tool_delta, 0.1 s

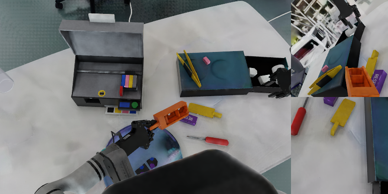R 412 636 325, -28 96 1, -8 -4 100, 38. L 22 623 197, 69 33 64, 30 68 -67, 10. Camera 725, 0 91 42, 100 0 0

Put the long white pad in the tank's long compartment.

R491512494500494498501 L501499505498500488490
